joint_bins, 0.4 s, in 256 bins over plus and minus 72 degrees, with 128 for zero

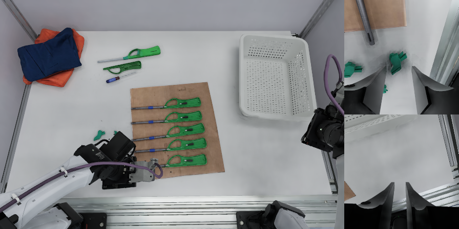R joints -22 65 62 -57 1 0, 226 -400 185, 45 -20 -87, -40 -92 0, 20. L joints -41 76 37 -45 10 49, 144 187 25, -4 -21 -98, -100 0 4, 37. Camera 10 10 870, 39 -2 -92, -1 -100 1

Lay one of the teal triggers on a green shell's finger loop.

128 128 128 128 128 128 52 128 129 126 131 128 129 105
